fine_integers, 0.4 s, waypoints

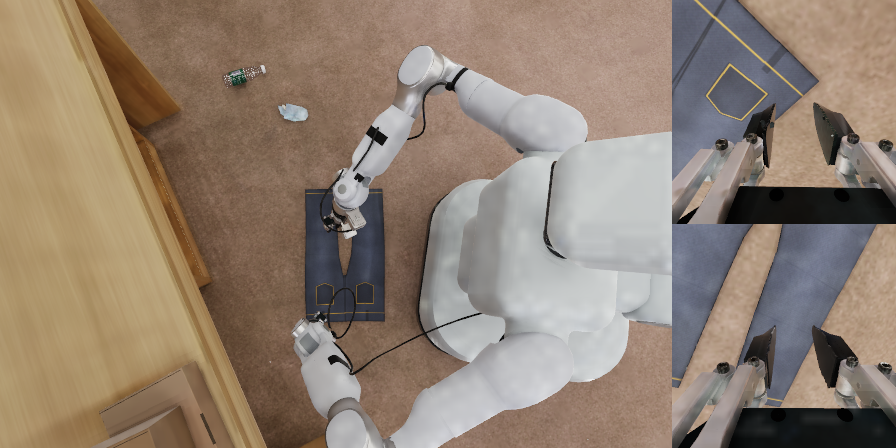R 415 -47 130, 15 25 -96, 77 58 27, 32. L 421 263 94, 11 -11 -99, 57 82 -3, 35. Camera 363 163 1441, 3 -17 -98, -98 -19 0
41538,-4676,12954,13514,27685,4544,3150,42117,26342,9395,8925,28600,-1128,3484

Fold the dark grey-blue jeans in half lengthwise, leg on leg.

52265,-15962,10017,19859,25041,3939,3228,43037,24529,9792,15137,25118,-673,3526
